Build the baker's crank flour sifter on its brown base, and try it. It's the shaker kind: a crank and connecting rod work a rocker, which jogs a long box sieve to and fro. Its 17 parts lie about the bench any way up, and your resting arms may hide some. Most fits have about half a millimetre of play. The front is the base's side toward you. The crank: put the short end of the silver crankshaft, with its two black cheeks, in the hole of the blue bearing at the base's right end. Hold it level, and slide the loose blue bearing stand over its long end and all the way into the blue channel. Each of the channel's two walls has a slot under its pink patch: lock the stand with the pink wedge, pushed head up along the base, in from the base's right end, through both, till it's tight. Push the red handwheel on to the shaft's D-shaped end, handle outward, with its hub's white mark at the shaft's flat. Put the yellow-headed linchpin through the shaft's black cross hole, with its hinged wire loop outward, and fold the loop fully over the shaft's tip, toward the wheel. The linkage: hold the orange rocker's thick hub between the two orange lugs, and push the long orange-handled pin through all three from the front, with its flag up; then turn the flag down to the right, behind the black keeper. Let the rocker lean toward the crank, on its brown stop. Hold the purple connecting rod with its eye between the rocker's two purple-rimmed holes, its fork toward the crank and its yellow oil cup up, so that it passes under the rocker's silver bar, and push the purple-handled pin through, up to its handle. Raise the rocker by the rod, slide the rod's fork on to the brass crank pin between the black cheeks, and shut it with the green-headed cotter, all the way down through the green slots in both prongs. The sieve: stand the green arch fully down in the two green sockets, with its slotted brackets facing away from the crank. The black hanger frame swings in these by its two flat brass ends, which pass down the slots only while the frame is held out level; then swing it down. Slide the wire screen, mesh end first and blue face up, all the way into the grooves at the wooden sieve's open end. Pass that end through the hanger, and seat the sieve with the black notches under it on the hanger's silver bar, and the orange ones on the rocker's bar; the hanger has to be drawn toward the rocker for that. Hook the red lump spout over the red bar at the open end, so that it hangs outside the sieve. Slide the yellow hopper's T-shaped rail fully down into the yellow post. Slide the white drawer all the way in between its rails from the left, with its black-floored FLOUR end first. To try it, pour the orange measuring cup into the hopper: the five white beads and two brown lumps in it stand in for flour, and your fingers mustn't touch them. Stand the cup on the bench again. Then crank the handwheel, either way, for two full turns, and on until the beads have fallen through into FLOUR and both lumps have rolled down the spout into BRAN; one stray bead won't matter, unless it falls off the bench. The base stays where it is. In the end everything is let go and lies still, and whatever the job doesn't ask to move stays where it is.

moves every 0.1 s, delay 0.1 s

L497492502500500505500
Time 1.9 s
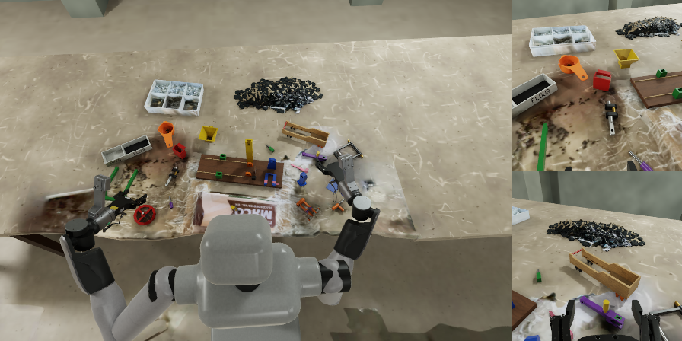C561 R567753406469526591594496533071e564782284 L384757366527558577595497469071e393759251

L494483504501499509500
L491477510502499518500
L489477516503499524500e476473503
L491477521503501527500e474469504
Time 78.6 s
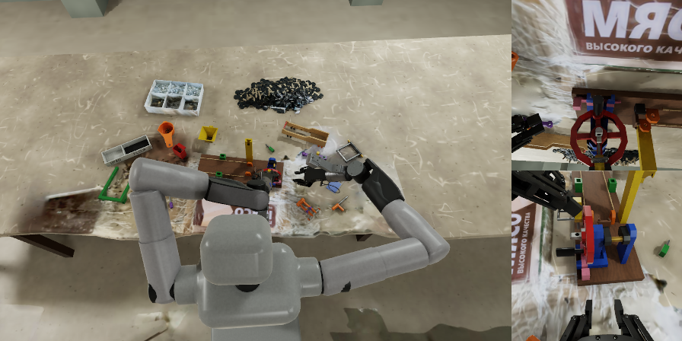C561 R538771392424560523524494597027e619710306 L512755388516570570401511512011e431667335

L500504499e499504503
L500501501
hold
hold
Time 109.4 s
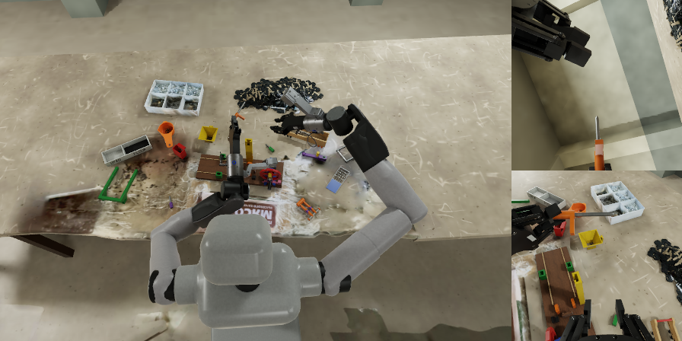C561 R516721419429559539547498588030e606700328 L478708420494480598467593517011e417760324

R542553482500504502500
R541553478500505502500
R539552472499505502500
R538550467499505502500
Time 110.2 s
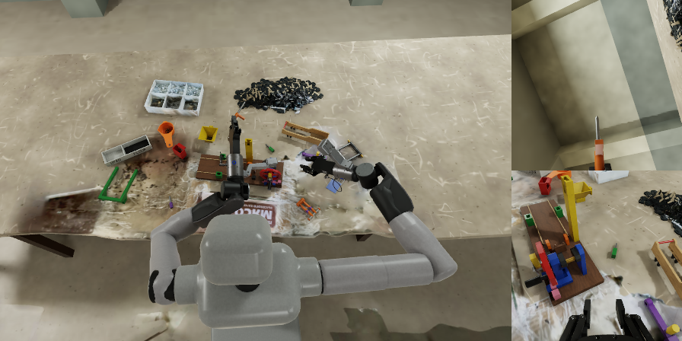C561 R547758398431553549558499582031e621711291 L478708420494480598467593517012e417760324

R527534445499505502511
R524530442499505502511e491476447
R518524438500506502508e486467447
R516524434498507500500
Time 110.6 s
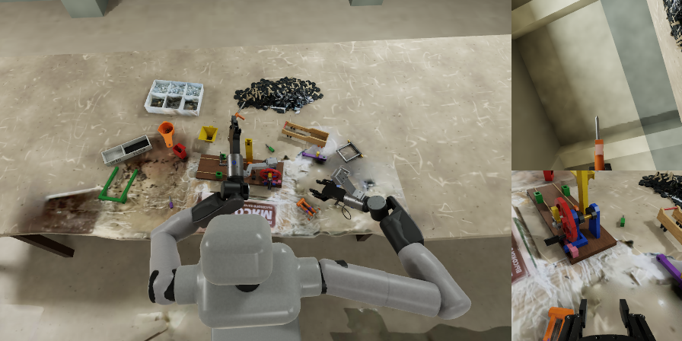C561 R557769378433550554563499578041e620706270 L478708420494480598467593517012e417760324

R507516442498506501500
R501508454500506502500
R494506474500504501500e490477490
R490509487
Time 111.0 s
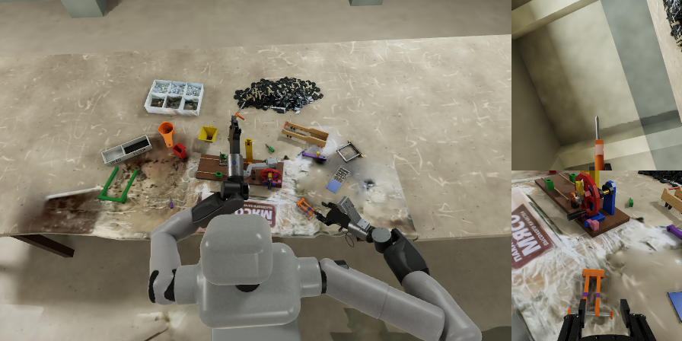C561 R560774358437549560568500573042e613696254 L478708420494480598467593517012e417760324

R492505496
R496502498
hold
hold
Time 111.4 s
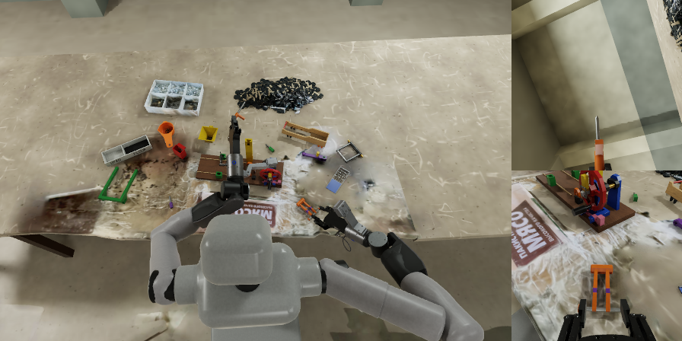C561 R558776356437550560569501572042e613694255 L478708420494480598467593517012e417760324

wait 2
R497502503
R494504506500501500500
R490507508500502499500
R487508510
R485508511499501500500e510503522
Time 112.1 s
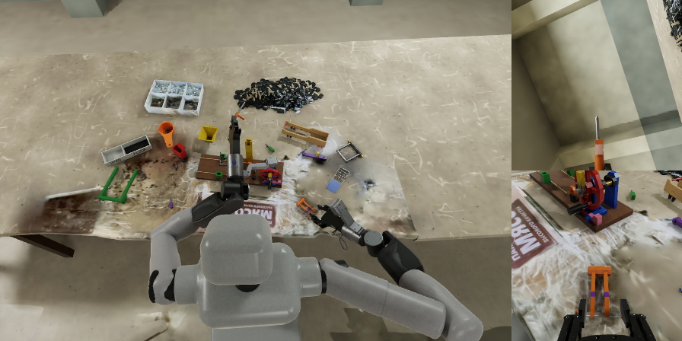C561 R556779359439551561571500571042e615695258 L478708420494480598467593517012e417760324

R485508512e510503524
R486509509499500500490
R488508508500499500490
R491507507500499500493
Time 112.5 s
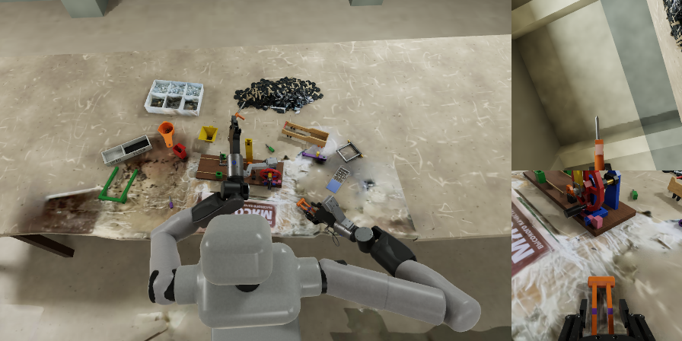C561 R550782363440551562572500570036e618697266 L478708420494480598467593517012e417760324

R493506507
R497503504
R499501502
R500500501500501500492
